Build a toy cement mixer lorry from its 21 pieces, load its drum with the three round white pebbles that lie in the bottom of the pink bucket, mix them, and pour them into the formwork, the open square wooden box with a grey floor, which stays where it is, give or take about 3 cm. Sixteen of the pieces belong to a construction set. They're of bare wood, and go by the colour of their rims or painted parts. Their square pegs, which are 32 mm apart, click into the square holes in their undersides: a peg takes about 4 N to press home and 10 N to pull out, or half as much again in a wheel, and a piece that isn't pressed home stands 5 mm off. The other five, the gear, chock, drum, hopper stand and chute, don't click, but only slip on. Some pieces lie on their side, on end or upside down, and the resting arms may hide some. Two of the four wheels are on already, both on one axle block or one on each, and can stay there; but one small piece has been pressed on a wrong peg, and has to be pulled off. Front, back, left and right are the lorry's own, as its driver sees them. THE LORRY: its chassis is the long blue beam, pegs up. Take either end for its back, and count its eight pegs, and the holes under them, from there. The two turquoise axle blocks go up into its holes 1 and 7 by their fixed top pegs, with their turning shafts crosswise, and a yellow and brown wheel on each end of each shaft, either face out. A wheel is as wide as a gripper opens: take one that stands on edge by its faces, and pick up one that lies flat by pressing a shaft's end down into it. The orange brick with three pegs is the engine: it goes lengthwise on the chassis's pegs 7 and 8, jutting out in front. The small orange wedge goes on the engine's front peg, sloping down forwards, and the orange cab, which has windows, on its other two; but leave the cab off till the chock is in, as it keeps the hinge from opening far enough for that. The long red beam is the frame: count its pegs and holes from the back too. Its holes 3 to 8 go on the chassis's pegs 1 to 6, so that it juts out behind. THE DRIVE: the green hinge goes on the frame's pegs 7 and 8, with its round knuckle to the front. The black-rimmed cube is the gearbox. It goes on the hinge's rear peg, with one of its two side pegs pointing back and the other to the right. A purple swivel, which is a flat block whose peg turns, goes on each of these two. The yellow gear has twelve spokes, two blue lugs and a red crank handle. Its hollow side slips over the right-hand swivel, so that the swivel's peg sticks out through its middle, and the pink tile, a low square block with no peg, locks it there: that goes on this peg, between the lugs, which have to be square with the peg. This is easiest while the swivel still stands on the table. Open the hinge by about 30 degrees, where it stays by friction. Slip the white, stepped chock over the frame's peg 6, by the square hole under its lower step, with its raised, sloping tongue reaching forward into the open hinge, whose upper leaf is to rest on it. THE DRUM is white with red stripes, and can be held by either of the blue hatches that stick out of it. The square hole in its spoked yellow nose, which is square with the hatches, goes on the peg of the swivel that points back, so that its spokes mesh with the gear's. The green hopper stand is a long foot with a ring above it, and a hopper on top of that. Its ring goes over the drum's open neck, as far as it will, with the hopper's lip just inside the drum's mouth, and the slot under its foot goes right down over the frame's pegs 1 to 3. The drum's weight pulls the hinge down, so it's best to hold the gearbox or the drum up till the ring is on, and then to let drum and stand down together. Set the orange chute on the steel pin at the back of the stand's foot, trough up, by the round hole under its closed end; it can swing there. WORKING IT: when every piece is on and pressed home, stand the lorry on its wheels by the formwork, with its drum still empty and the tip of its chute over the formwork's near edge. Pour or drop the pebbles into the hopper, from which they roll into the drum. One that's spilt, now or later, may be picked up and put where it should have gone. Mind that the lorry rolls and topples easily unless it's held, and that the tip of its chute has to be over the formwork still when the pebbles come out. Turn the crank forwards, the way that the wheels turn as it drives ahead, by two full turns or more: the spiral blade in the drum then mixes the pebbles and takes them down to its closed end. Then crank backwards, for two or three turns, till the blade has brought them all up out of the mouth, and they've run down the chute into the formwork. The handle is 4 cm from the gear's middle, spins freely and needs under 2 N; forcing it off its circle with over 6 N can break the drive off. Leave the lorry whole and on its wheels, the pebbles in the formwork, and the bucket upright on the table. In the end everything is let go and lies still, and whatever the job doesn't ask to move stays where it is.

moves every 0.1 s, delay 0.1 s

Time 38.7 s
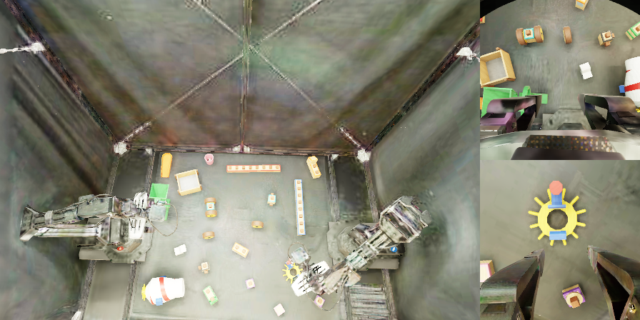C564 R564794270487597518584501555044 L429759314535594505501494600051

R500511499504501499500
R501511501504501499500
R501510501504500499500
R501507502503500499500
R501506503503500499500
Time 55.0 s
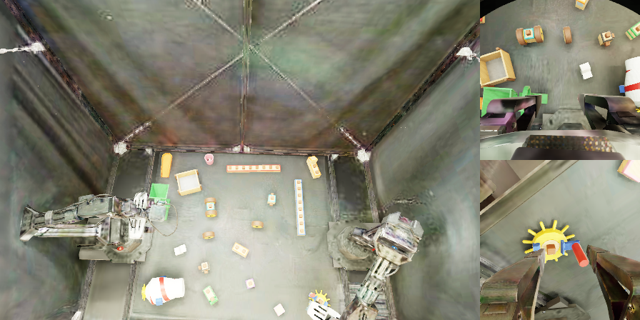C564 R576792241490598516414483548043 L429759314535594505501494600051

R490500499500480495505
R490500499500481496505
R490500498500481496500
R489499498500480496500
R489499498500480496500
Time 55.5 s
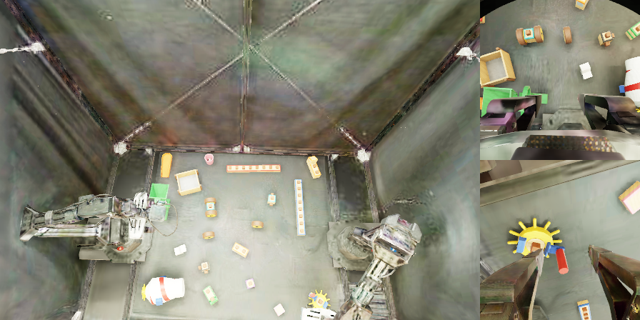C564 R572792241492599515401490512046 L429759314535594505501494600051

R490499498500480496500
R490500499499480496500
R490499499499480495500
R489499498499481496500
R489499498499481496500
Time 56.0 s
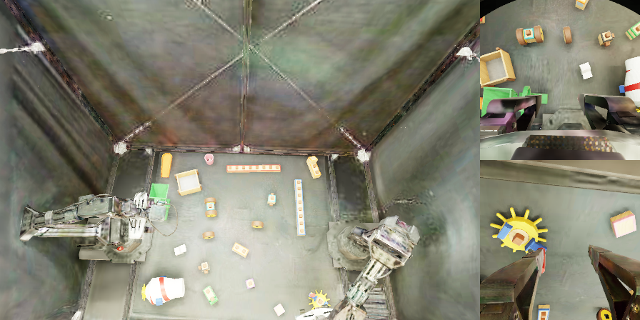C564 R568792241494599513402497478046 L429759314535594505501494600051

R489499498499480496505
R490500499499480496505
R489500499499480496500
R489499500499480497500
R490499500499480497500
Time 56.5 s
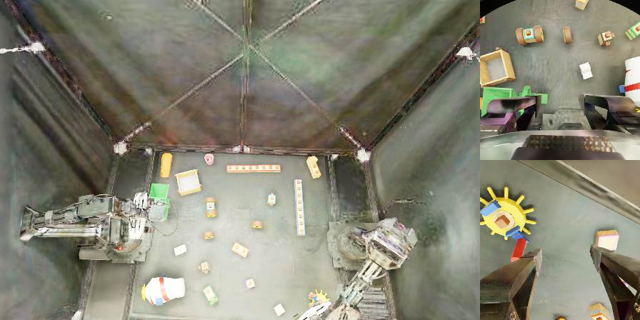C564 R564792241496599512416503446050 L429759314535594505501494600051

R489499499499480497500
R489500499499480497500
R489500499499480496500
R489499499498480497500
R489499500498480497500
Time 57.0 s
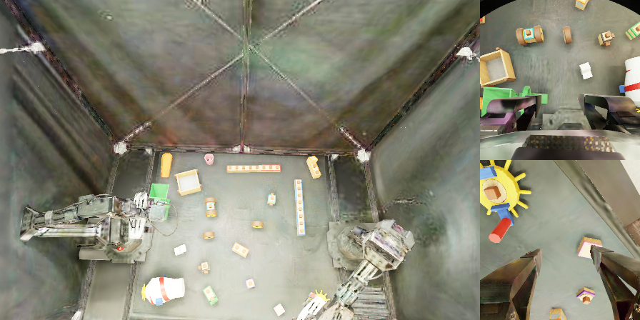C564 R560792240497599510439506421050 L429759314535594505501494600051

R489499500498480497500
R489500500498480497500
R489499500498480497500
R489499500498480497500
R489499500498480498500
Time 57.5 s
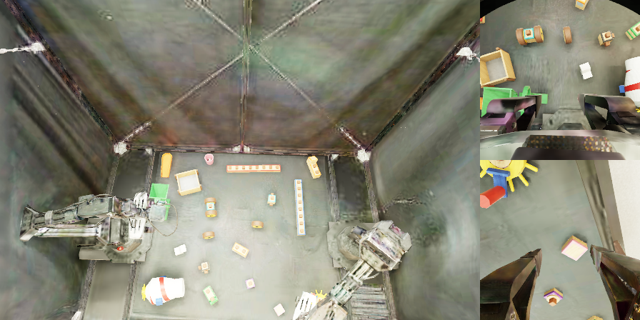C564 R555792240499600508470507405050 L429759314535594505501494600051

R489499501498480498500
R488499501498480498500
R488499501498480498500
R488499502498480498500
R490499502498480498500
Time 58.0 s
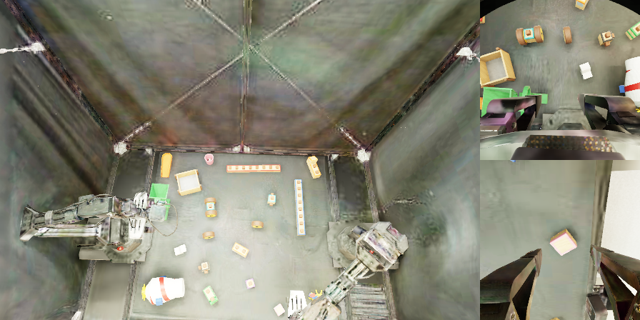C564 R551792240500600505505505400050 L429759314535594505501494600051

R490500502498480498500
R489499502498480499500
R489500502498480499500
R488500502498480499500
R488506502498481499500
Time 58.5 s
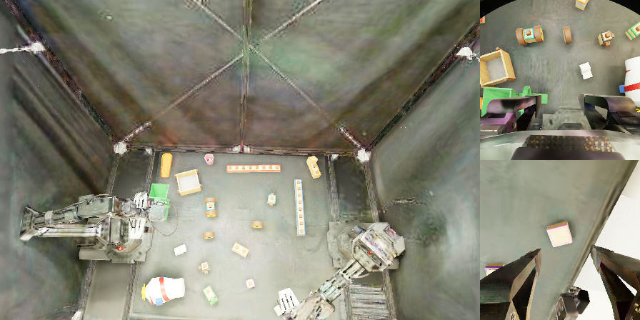C564 R547793241501600503538503408050 L429759314535594505501494600051

R491512501498483499500
R494510501498490499500
R497509501498495500500
R498510502
R500511503
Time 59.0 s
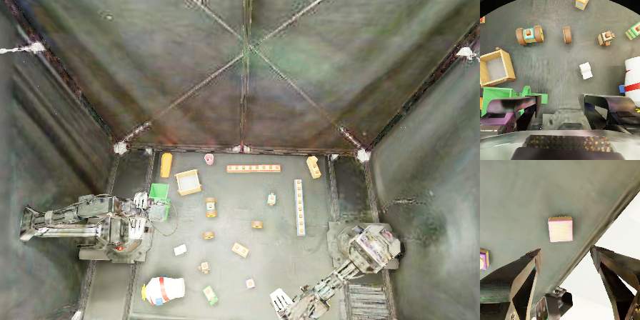C564 R544796240500600501553501415050 L429759314535594505501494600051

R501512505500499499500
R501511504
R501511505500499498500
R501511505
R502508504
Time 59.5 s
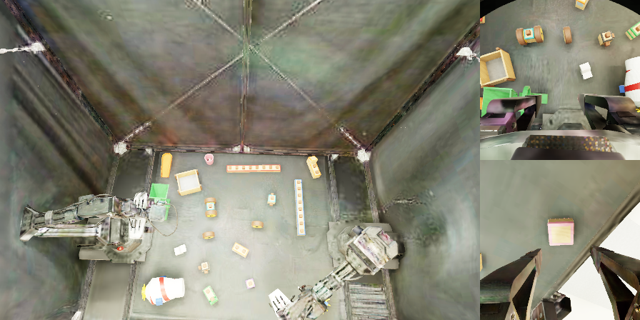C564 R543800240501600501555500416050 L429759314535594505501494600051

R502506505
R502503504
R503503505
R503503505
R502502504
R501501503
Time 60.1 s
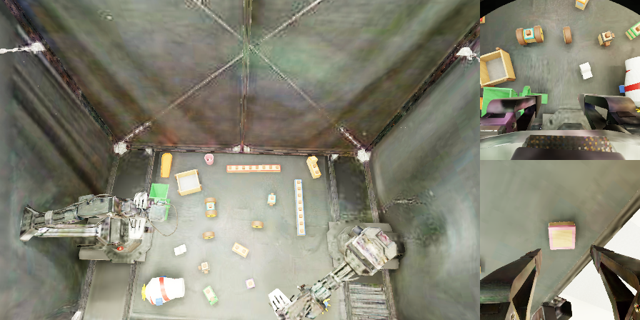C564 R544801241501600501555500416050 L429759314535594505501494600051

R501500502
hold
hold
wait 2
R500503499
R500508500
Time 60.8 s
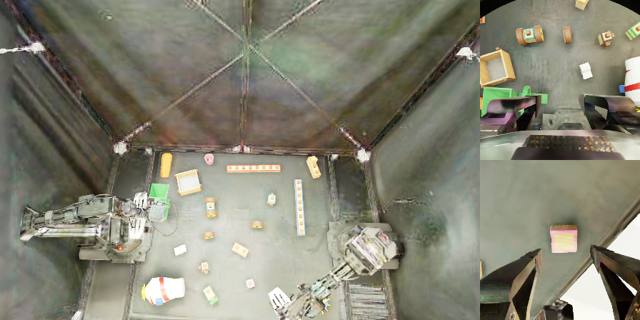C564 R544802241502600501554500416050 L429759314535594505501494600051

R500511500
R500512501501500501500
R500511501
R501510500
R501511499501501500500
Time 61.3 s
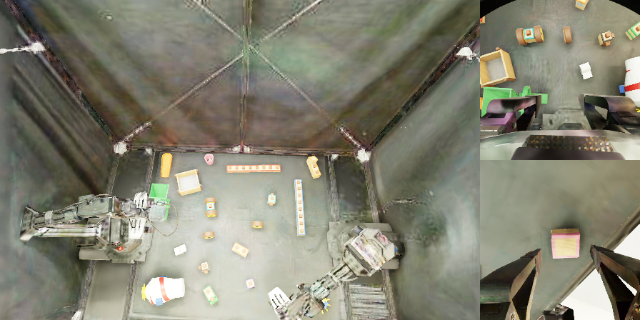C564 R544806242501600501555500416050 L429759314535594505501494600051

R501511500
R501508499
R502504499
R502503499
R502503500
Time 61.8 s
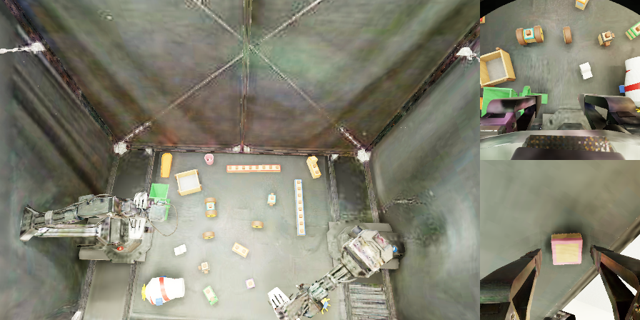C564 R544808242501600501554500416050 L429759314535594505501494600051

R501502499
R501502499
R501502499
R501501498
hold
hold
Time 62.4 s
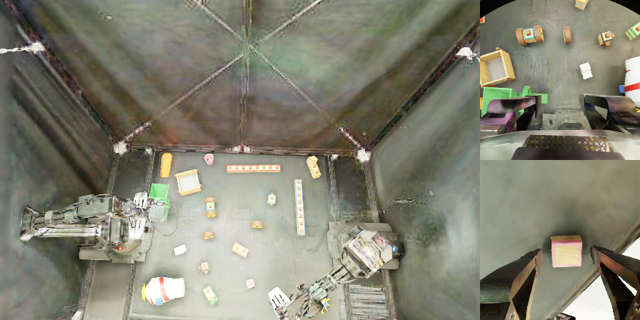C564 R544808242501600502554501416050 L429759314535594505501494600051

hold
hold
R500500500500500500460
R499500500500500500460
R499500500500500500463
R500500501500501500471
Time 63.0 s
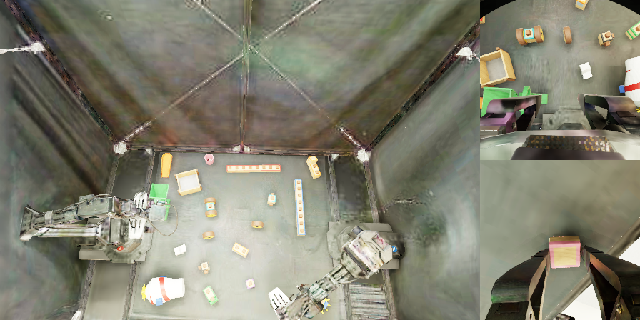C564 R544809242501600502554501416030 L429759314535594505501494600051

R500499500500500500471
R500499500500500500471
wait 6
R499483499
R500467498499500500490
R499450497498502501490
R499442496498503502490
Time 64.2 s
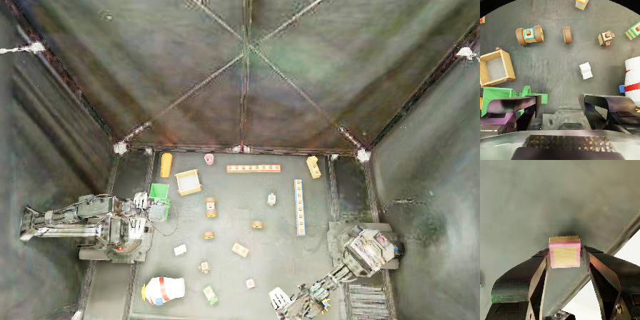C564 R545803242503600503553501415030 L429759314535594505501494600051

R506448497498507501490
R513456497498510501490
R519470496498515502490
R522480495498518502490
R526489498499520501490
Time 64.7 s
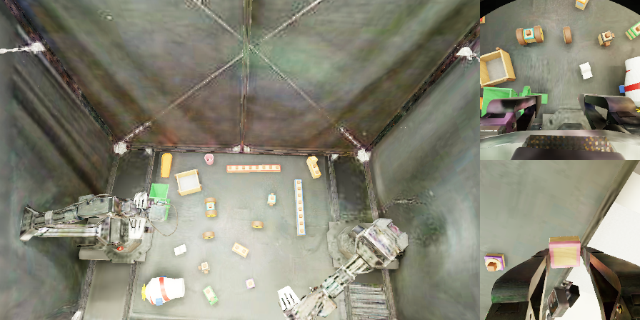C564 R550785241502600501535501406030 L429759314535594505501494600051

R528493500500520501490
R528494502500520501490
R528495503499520501490
R528496504499520500490
R528497505499521500490
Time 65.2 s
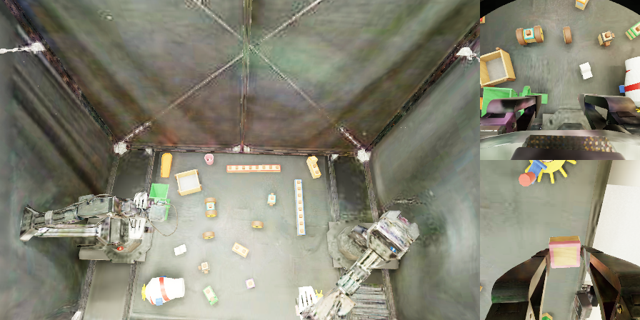C564 R562783242501600502502502400030 L429759314535594505501494600051

R528498504499521500490
R528499505499520500490
R527499506499520500490
R527500506499521500490
R526502507499521500490
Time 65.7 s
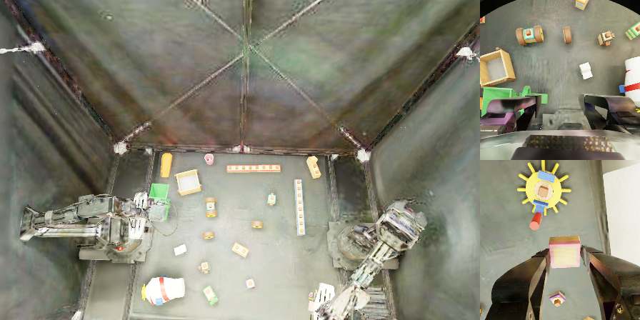C564 R573782245501600502471502404030 L429759314535594505501494600051

R526503507499520500490
R522514507500517499490
R518524506500513499490
R511520503500507499490
R506520501500504500490
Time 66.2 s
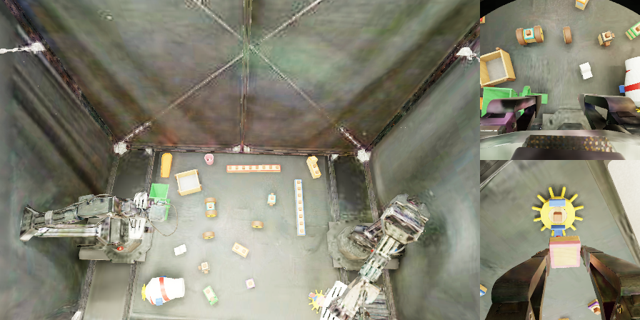C564 R582787248501600501446501416030 L429759314535594505501494600051

R504522501
R504524501
R504522501
R504516502
R502514501501501499490
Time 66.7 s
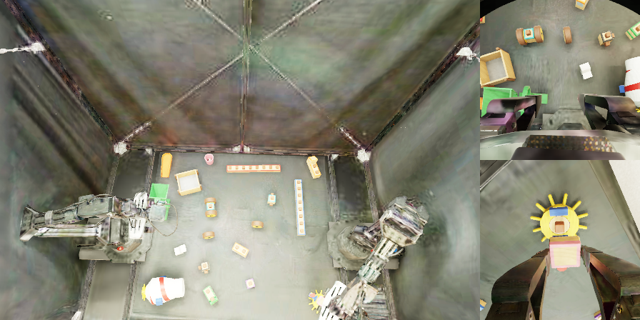C564 R583793248500600501444500417030 L429759314535594505501494600051

R502513501
R502514501
R502514502
R502514503
R502512502
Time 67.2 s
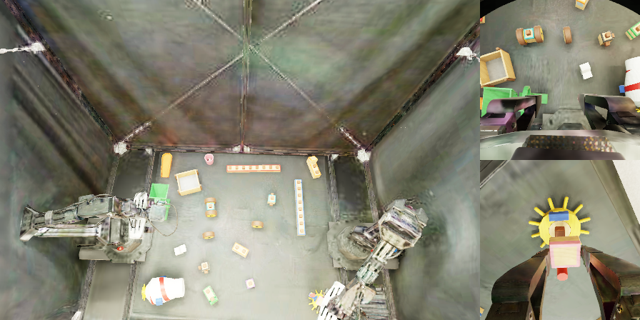C564 R583797248500600501444500417030 L429759314535594505501494600051

R502510502
R502507502
R502506502
R502505502
R502505502
R502505502
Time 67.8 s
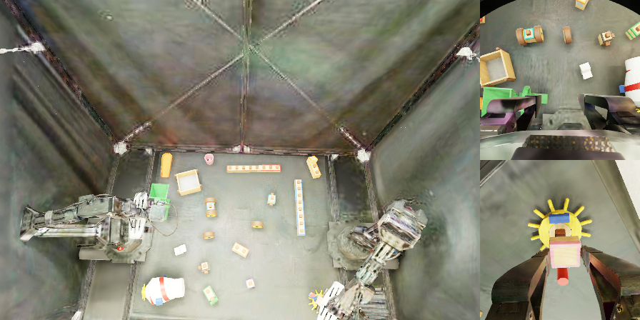C564 R583798248500600501444501417030 L429759314535594505501494600051

R501504502
R500503501
R500501500
hold
hold
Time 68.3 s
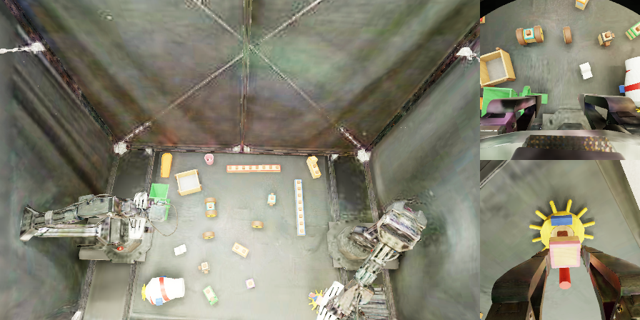C564 R583799248501600502444502417030 L429759314535594505501494600051

hold
R502501499
R503502498499499500490
R504504498
R504504498
R503503499
R502502499
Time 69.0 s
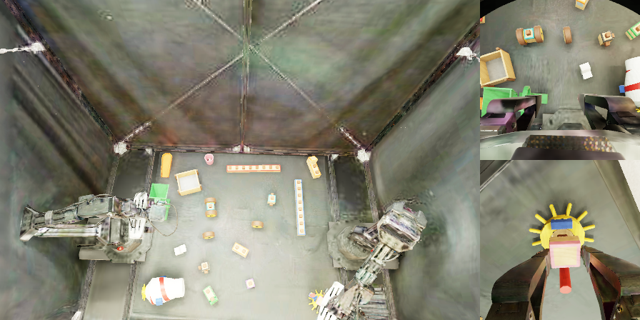C564 R584800248501600501444501417030 L429759314535594505501494600051

R502501499
hold
hold
hold
hold
hold
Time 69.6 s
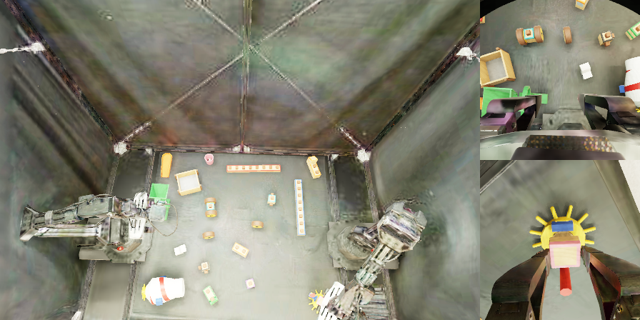C564 R584801248501600501445501417030 L429759314535594505501494600051

hold
R498500501
R497500501
R497500501
R498500501
hold
hold
R498500502
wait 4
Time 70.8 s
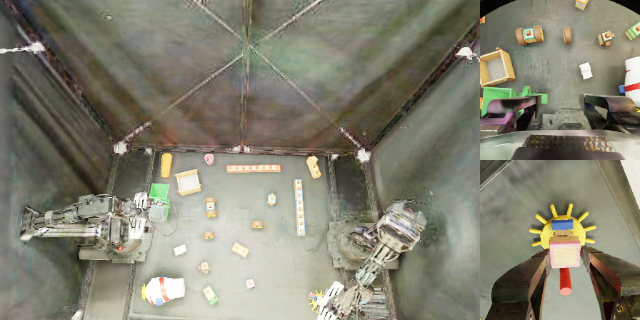C564 R584801248501600501444501417030 L429759314535594505501494600051

R501500499
R502501499
R502501499
hold
R501502500
R501503500
R501503501
R501504501
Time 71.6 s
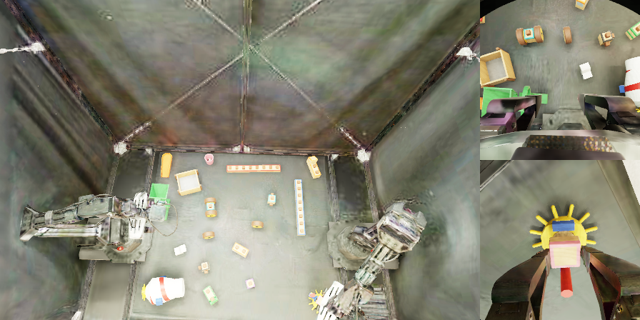C564 R584802248501600501444501417030 L429759314535594505501494600051

R501503500
R501502500
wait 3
R501501500
R500503500
R500504500
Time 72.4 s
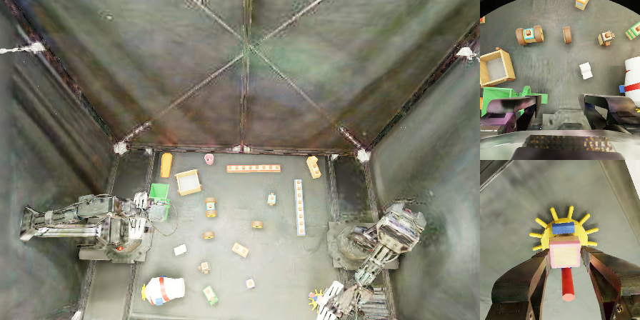C564 R584803249501600501444501417030 L429759314535594505501494600051

R500504500
R500504500
R500505500
R501505501
R501505502
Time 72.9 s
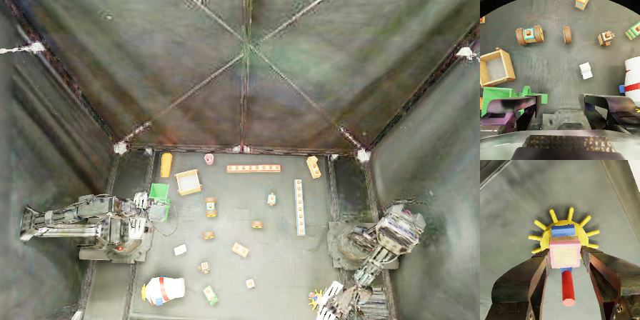C564 R584804249501600501444501417030 L429759314535594505501494600051

R501504502501500499490
R502504503
R502505503
R503506503502501499490
R503507504
R500500500500500500490
R500500500
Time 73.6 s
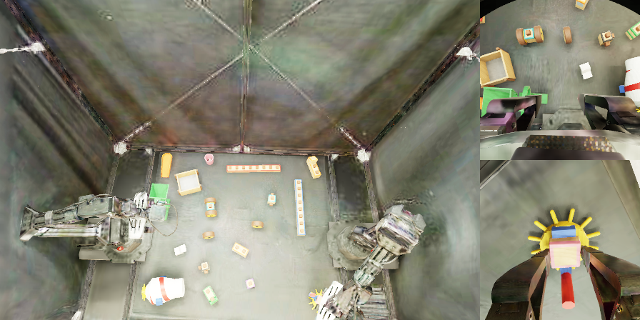C564 R584805249501600501444501417030 L429759314535594505501494600051

hold
R501501501
R501501500500500500516 L514502500499498503500
R500501501500500500516 L529504499497496506500
R500501501501500500513 L539504499496496507500
L540507498497496507494
L540510498497496507494
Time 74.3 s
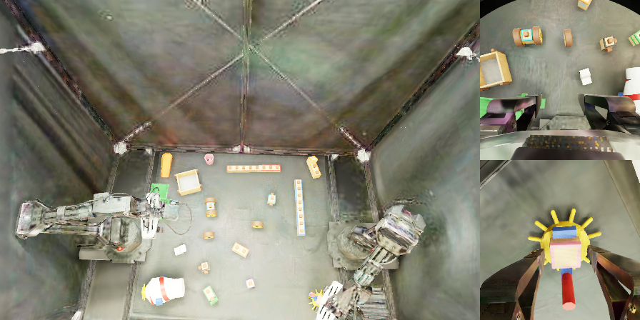C564 R584805249501600501444502417043 L440762315525597503496498600050

L539511497497497507500
R500494499 L537514497498496507500
R500489498 L537517496498495506500
R500485497 L535518495498496506500
R498482494 L533520495498496506500
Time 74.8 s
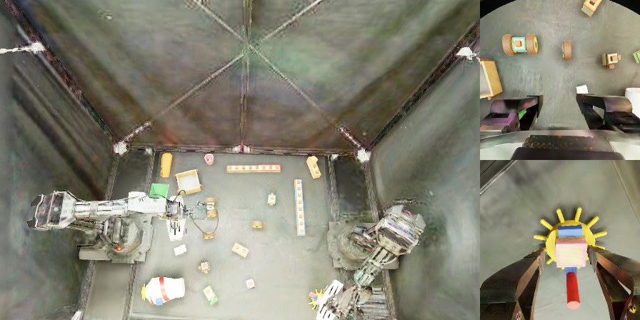C564 R585804250502600503444504417043 L456771313512599501489501599046

R498481494497500501500 L532522495499496505500
R498482494497500501500 L530522494499496505500
R497486494497500501500 L527524494499497504500
R497491494 L523522495500497503500
R497493494 L518519495500498502500
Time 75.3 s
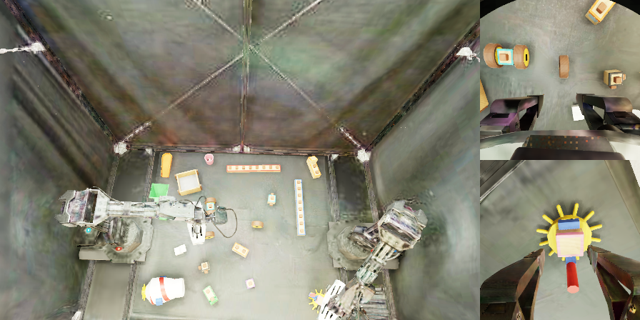C564 R585800250502600503444504417044 L467783311502600499483501599046

R496494495 L515514496500499502500
R496494495 L511511497
R497494494 L507508498
R498495496 L505506498500499499500
R499497498 L503505498
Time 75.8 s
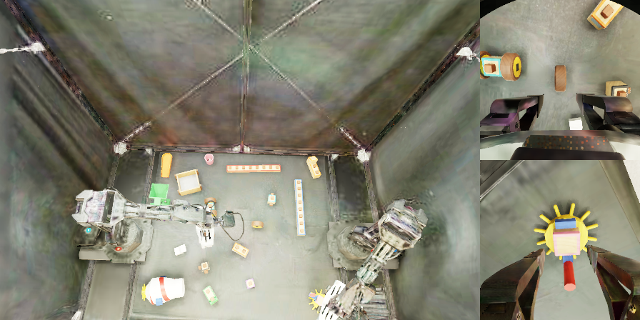C564 R585799249502600501444502417044 L471791310499600499482500598046

R499499499 L502504499
L502504498
L500505498
L500504498
L499501498
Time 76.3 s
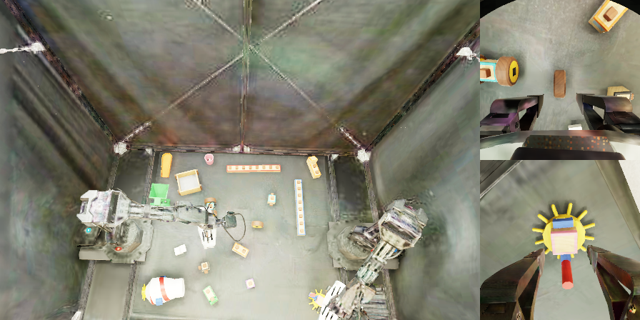C564 R585798249501600501444501417044 L472794310499600499481500598046

L498499499
L498498499
L498497499
L498497499
L498497499
L499496499
L500496499
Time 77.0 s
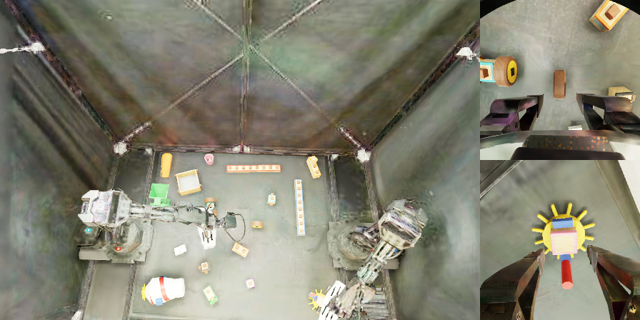C564 R585798249501600501444501417044 L472795310498600499481500598046

L500496499
L500497499
hold
hold
hold
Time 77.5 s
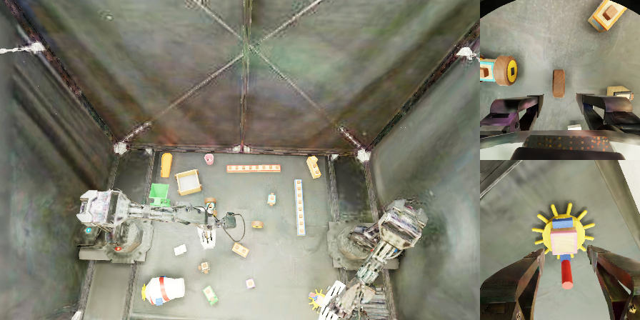C564 R585798249501600501444501417044 L472794310499600499481501598046

hold
L499505500
L500510500
L501513501
L500514501
L499515500
L499514501
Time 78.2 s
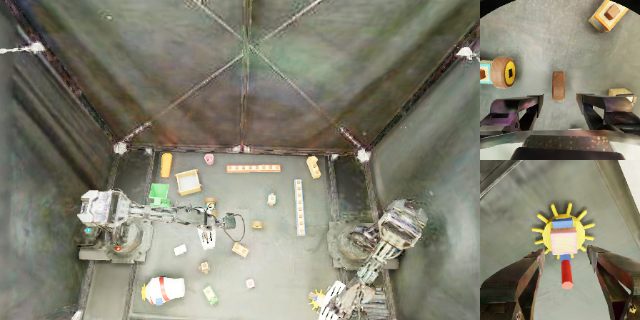C564 R585798249501600501444501417044 L472797310501600499481501598046

L499514501
L499514500
L499512500
L499509500
L498507500
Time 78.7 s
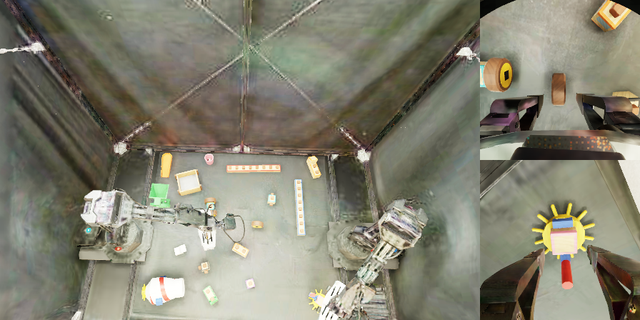C564 R585798249501600501444501417044 L472800310501600499481501598046

L498506500
L498506500
L499504500
L499502501
hold
